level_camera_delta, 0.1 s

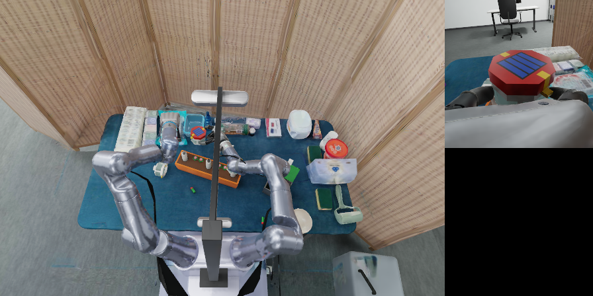R -75 1121 744, -97 22 7, 9 8 99, 69, tips -15 87 132, -23 147 134, -28 82 85, -45 82 78, -63 85 72. L -173 992 687, 26 96 4, -17 0 99, 91, tips -1 71 141, 10 154 148, 16 84 79, 34 89 74, 51 88 66. Camera 1331, 2 85 52, 100 -3 0

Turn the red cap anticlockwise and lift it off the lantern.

R483498491503492499454t500500500i500500500m500500500l500500500 L500500500500500500506t500500500i500499500
